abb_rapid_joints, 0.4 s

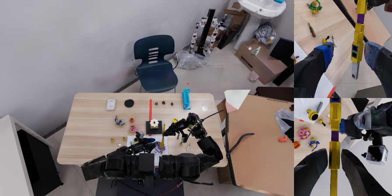R joints 31 46 -31 93 -75 -22 88, 226 -76 245, -23 76 -60, -63 35 69, 13. L joints 0 -50 54 111 -65 -13 -2, 192 -24 211, 41 -89 -20, -63 -44 64, 39. Camera -139 9 1249, 53 2 -85, 1 -100 -2
T_ROB_R: MoveAbsJ [30.5,46.5,-31.1,92.9,-74.8,-22.0,88.3], vmax, fine, tool0;
T_ROB_R: g_MoveTo 12.6;
T_ROB_L: MoveAbsJ [0.0,-50.0,54.2,111.4,-65.1,-12.6,-2.1], vmax, fine, tool0;
T_ROB_L: g_MoveTo 38.7;

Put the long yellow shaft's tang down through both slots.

T_ROB_R: MoveAbsJ [41.6,44.3,-42.9,91.0,-76.8,-22.1,87.9], vmax, fine, tool0;
T_ROB_R: g_MoveTo 0.0;
T_ROB_L: g_MoveTo 37.9;
